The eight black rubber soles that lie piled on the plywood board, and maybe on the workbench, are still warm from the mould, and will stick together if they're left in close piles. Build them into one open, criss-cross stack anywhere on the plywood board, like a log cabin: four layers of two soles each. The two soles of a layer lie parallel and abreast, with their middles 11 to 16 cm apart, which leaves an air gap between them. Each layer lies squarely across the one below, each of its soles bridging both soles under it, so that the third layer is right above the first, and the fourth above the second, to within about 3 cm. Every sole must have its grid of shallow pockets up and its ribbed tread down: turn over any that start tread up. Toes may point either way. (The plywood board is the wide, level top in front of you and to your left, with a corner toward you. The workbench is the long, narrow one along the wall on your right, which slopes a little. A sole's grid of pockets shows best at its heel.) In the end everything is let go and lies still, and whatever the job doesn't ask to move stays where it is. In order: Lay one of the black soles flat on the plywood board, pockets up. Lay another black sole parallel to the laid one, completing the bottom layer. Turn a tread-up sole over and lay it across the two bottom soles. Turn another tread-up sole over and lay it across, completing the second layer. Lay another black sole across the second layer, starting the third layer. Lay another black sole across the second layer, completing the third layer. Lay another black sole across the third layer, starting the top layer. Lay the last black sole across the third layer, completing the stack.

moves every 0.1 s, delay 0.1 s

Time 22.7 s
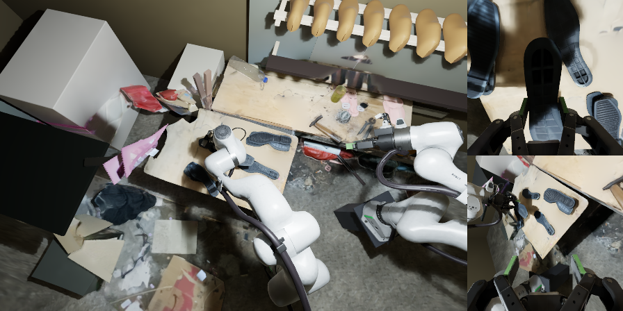C577 R626741314430571508570565531086e739685212 L490807320500600497543503590050e543693225

L499501503
L499501503
L499501503
L499501503
L499501503
L499501503
L505504493500501500490
L512508482
L520512470
L527513459501502500490
L532509452
L534506447
L535504445501501501490
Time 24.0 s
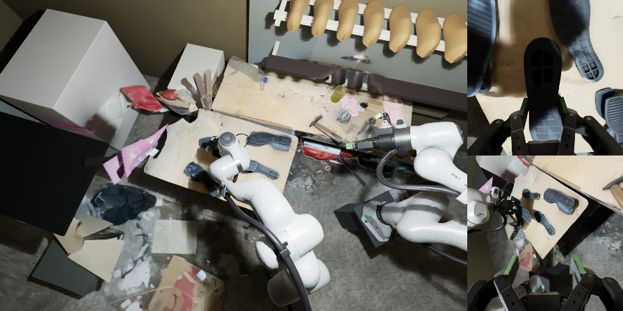C577 R626741314430571508570565531086e739685212 L496813313500600497544503590050e545691222

L535504444
L527500456
L527501457501501501490
L527502456
L530505452502502501490
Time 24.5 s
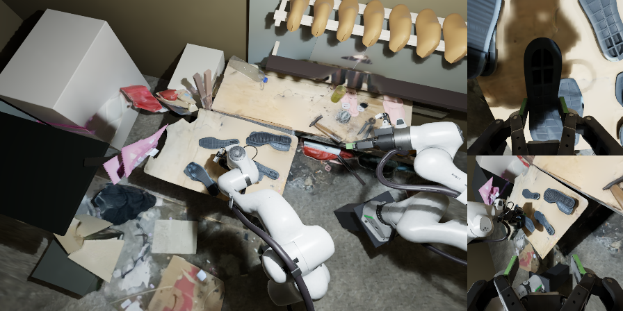C577 R626741314430571508570565531086e739685212 L505817299498600497545503589050e549684213

L525502461
L525502459
L526502458
L529504453
L524502462
